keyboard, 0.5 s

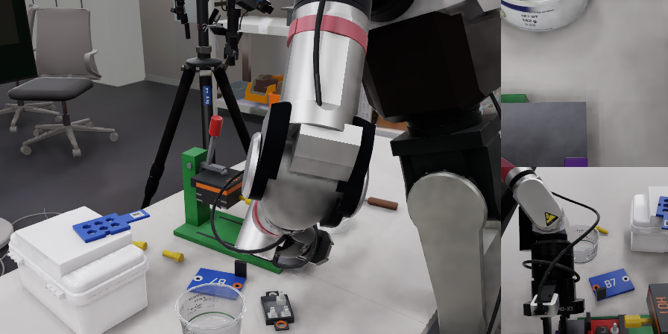R 158 206 1066, -48 40 -78, -83 8 55, 86. L 124 547 860, 42 64 64, 84 0 -54, 21. Camera 590, 0 39 92, 100 0 0

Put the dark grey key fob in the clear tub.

L> a4 r6 s7
